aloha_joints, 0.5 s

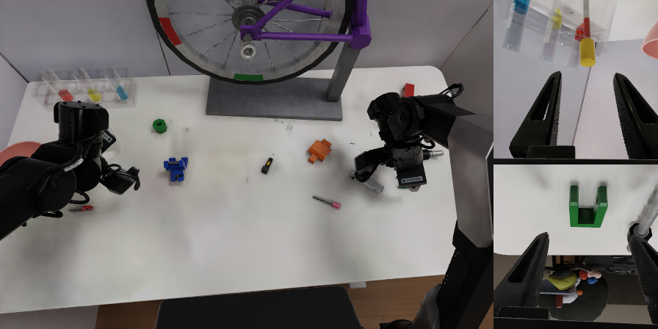R joints 4 121 -85 56 -30 -79, 335 -392 56, -5 -50 -87, 99 -10 0, 67. L joints -18 102 -68 12 35 131, 413 300 155, 68 36 -64, -61 76 -22, 47. Camera 87 -3 696, 42 -3 -91, -7 -100 0
[-0.309, 1.776, -1.185, 0.217, 0.606, 2.288, 0.48, 0.069, 2.109, -1.483, 0.977, -0.520, -1.386, 0.69]

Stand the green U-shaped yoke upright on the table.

[-0.309, 1.776, -1.185, 0.217, 0.606, 2.288, 0.48, 0.055, 2.114, -1.430, 0.914, -0.518, -1.401, 0.52]
